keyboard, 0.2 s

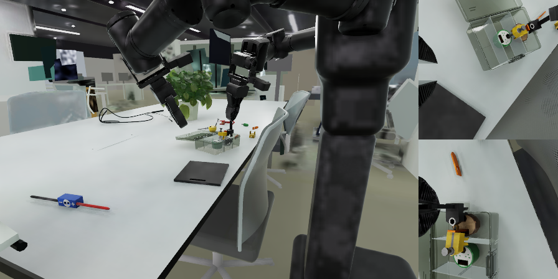R 91 181 971, -18 97 18, -68 1 -73, 6. L -92 155 745, 40 87 30, 40 13 -91, 21. Camera 297, 0 28 96, 100 1 0

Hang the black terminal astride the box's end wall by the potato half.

R> z12
